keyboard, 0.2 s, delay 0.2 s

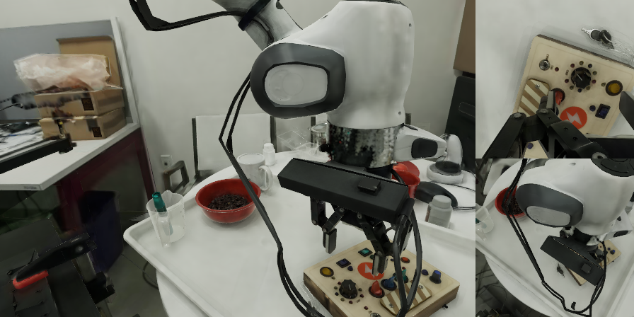R 150 322 345, 0 100 -2, -71 2 71, 69. Camera 425, -3 39 92, 100 8 0

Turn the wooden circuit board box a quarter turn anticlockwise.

> r11 w3 z19
